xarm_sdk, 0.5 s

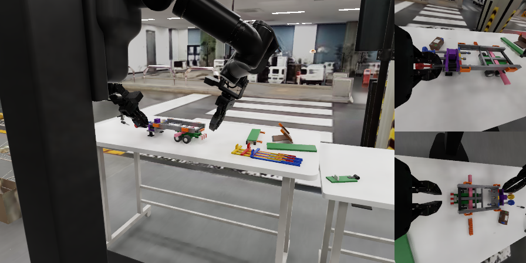R 447 -219 85, 5 41 -91, 99 -13 0, 19. L 453 156 56, 53 -31 -79, -81 8 -58, 11. Camera -728 -628 412, 89 37 -27, 39 -92 0
right.set_servo_cartesian([446.6, -218.8, 85.0, -179.9, -24.3, 82.4])
right.set_gripper_position(162)
left.set_servo_cartesian([452.9, 156.3, 56.4, -143.9, -12.1, -104.6])
left.set_gripper_position(91)

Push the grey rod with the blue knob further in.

right.set_servo_cartesian([446.5, -218.7, 84.9, -179.9, -24.3, 82.3])
right.set_gripper_position(165)
left.set_servo_cartesian([453.4, 156.4, 56.7, -144.0, -11.7, -104.2])
left.set_gripper_position(269)
